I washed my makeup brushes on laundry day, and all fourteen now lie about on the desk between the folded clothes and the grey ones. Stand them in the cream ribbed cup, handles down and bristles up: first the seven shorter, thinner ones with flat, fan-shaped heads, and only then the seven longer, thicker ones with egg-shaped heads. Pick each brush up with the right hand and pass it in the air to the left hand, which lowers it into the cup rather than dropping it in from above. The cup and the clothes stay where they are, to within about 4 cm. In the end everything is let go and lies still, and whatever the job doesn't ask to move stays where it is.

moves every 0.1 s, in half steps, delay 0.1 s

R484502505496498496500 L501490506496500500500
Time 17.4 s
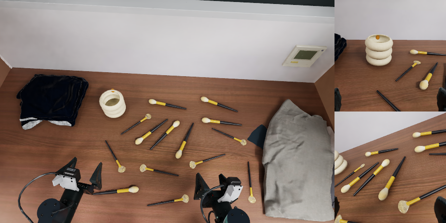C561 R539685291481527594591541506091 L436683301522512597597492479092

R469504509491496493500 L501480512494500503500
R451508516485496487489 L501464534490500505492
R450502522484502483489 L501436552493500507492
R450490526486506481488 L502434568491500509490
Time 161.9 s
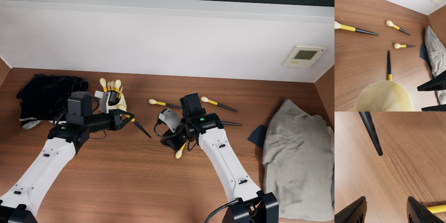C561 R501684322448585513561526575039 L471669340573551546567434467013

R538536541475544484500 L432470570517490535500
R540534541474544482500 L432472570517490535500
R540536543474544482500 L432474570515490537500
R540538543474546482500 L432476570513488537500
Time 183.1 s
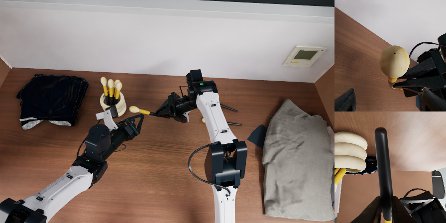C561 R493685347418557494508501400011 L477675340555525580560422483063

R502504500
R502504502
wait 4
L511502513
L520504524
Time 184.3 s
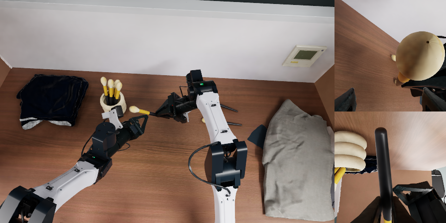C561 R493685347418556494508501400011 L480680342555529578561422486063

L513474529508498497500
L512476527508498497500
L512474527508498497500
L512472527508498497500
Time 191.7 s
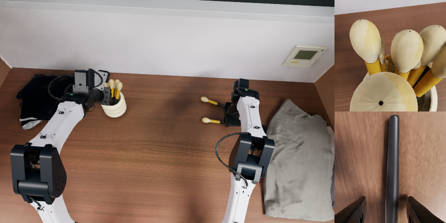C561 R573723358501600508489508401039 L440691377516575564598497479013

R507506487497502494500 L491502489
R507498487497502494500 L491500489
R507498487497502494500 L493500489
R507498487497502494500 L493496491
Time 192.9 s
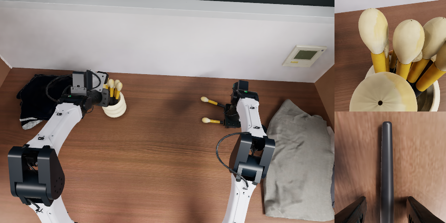C561 R574724357503600507489508401039 L439691376516575564598498479013

hold
R500500500500500500461 L502500500500500500514
R500502500500500500461 L502500500500500500514
R498498502500500502485 L502492496500500500509
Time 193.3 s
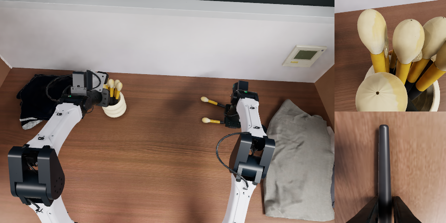C561 R574724357504600507489507401015 L439691376516575564598498479018

R498498502500500502489 L499484490
R498498504502500502489 L498468482
R499498506502500502489 L496454474
R494482503 L495444468503498490500
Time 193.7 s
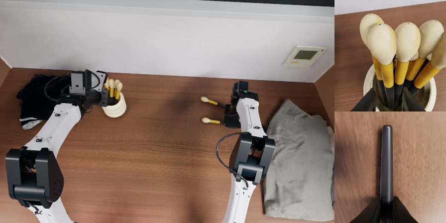C561 R574724357504600507489507401012 L439688374516575565598498479026

R492462503 L495438466506496481500
R483436508503498508490 L503442460506494473500
R475412518509498511490 L512448457505492469500
R458408520512496517490 L532462455505492467507
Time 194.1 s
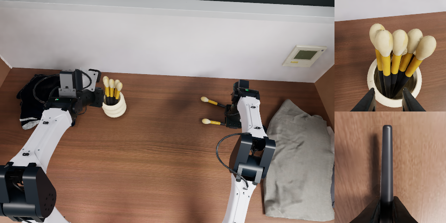C561 R574720354503600502488502401012 L438677368520570568598492479026

R439416517512494521490 L542474454503492466507
R423420515512494525490 L556490455501494464510
R413420514514494527490 L565502458501494464507
R407420512514494527490 L577512457499496464510
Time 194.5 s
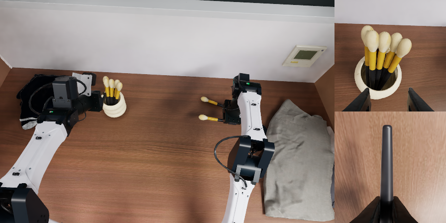C561 R566711353495600501491501400012 L442671361527562574596479482037

R407420510514496527490 L577518457497496464507
R402424509515496529490 L575518459497496464510
R402428507513498529490 L573518460495496464507
R400434503511498529490 L573518460495496464510
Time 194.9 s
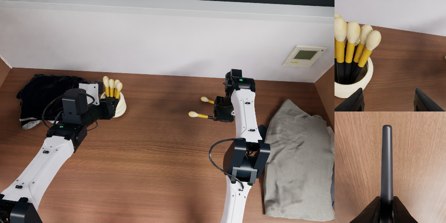C561 R554703353485599502494501400012 L453672355536553577591464482050

R398438501511498529490 L571518460495496464507
R396440499511498529490 L571518458493496464509
R395444495509498531490 L567520458493496464507
R397454489505498532490 L567518460493494464500
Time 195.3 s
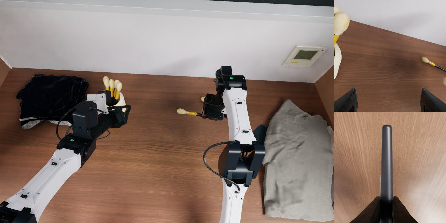C561 R540697352475597504497503400012 L464673349546543578584449480061

R397462489503496532490 L567518460491494467500
R394466487503496532490 L567518460489496467500
R392464487503496532490 L563516462491494467500
R392460485503498532490 L564518472491494467500
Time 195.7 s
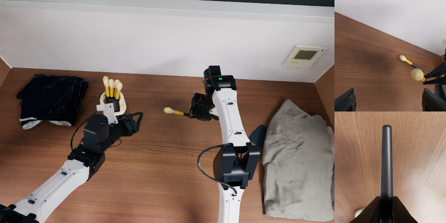C561 R525694351464593504499504400012 L476673342554534577573435477063

R394460485503498532490 L566520478491496469500
R404464486503498530490 L558526501487496471500
R412466486500498528490 L550546520484496477500
R441472489500500522490 L541554535483494485500
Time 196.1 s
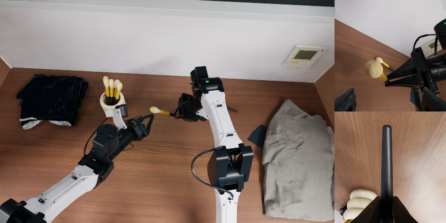C561 R511692349454589504501506400012 L486671339560521577560424474063

R463474491499500516490 L540540539487496493500
R480474496501502512490 L538520541492496495500
R484474497501500510490 L536504541498496496500
R484474497503500510490 L531508535
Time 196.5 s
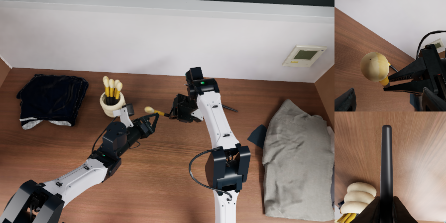C561 R507692348451587504501504400012 L491677343560523577557421479063

R484474499503500510490 L529512530
R486476497503500510490 L525514528
R490482499503500506490 L522512524
R494492499 L520514524
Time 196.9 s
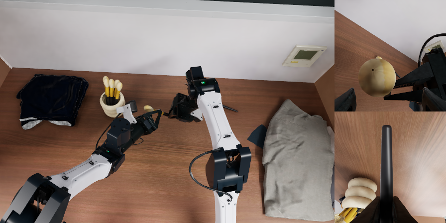C561 R506689348448585504500505400012 L493677346560523577557421480063

L518518525
R500504500 L516522523
R500504502 L514518519
R500504500 L514514517
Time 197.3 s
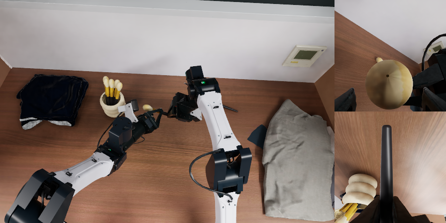C561 R505688348447585505500506400012 L494678348560523577557421479063

R500504502 L511510515
R500504500 L511510515
R502504502 L511510515
R502504502 L511510515
R502504500 L509510511
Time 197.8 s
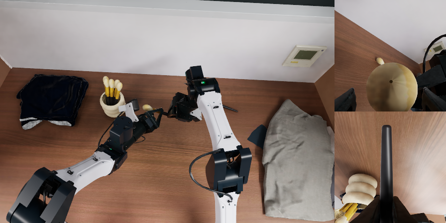C561 R505688348447585505500506400012 L494679349560523577557420480063

R502504500 L506506505
R502504500 L506502501
R502504500 L504500500
R502504500
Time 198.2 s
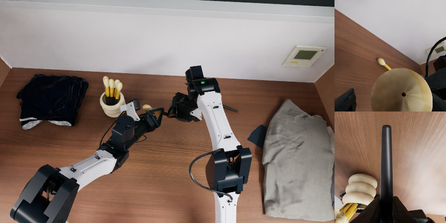C561 R505688348447585505500506400012 L495680350559524577557420481063

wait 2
R502504500
hold
L502500500500500500460
L502500502500500500460
L502500502500500500476
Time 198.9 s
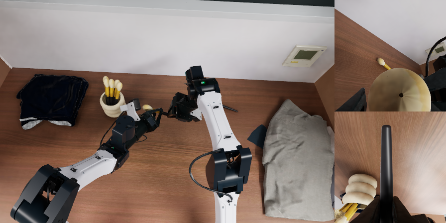C561 R505688348447585505500506400012 L495680350559524577557420481034

L500500502500500500495
hold
hold
hold
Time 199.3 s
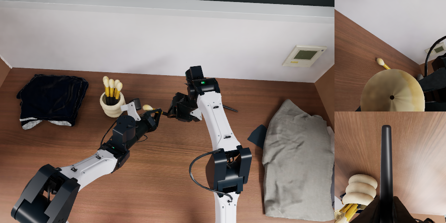C561 R505688348447585505500506400012 L496680350559523577557420481020

R500502500500500500507 L498502502500500500495
L498502502500500500495
L498502500500500500494
L496502500498500500494
L496504500498500500495
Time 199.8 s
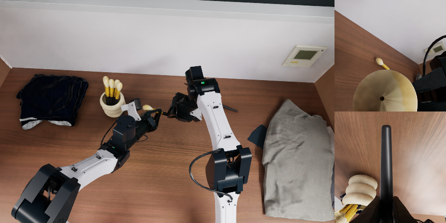C561 R505689348448585505500506400012 L496679350560523577556420480015

L498504500498500500495
R508492501500500502528 L490502501498500502495
R516484501500500502528 L480500504498500502495
R531474505502502498515 L463486511501498508507
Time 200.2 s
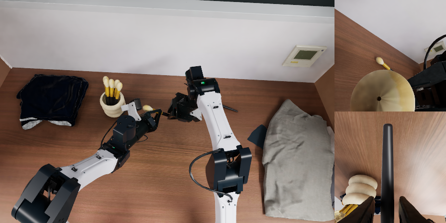C561 R505689348448585504500505400031 L496680350560524577557420481013

R547462514504506498500 L449470514501498516500
R565472530507512493500 L441446519506500524500
R577492535507516491500 L440408523514504527500
R579516535505516488500 L440390527521506528500
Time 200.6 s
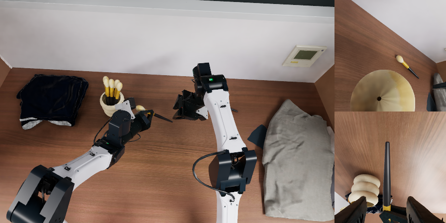C561 R510684348448585506497505400039 L488686352554537576565424491013

R579524535503518486500 L440396527521506530500
R579530535503518486500 L440408525517508533500
R580536537503518486500 L438414525515508535500
R579542535499520488500 L436412530515510537500
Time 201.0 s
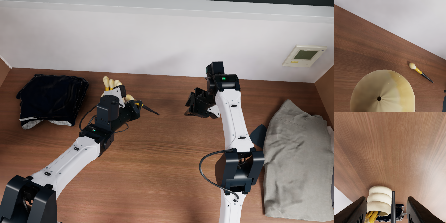C561 R524685353454588514487508401039 L476676357545547576578438492013

R581550531497522488500 L436410530515512537500
R581554533497522488500 L437414534513512537500
R581554529495522488500 L439428535511514539500
R581556529493522489500 L437448540508514541500
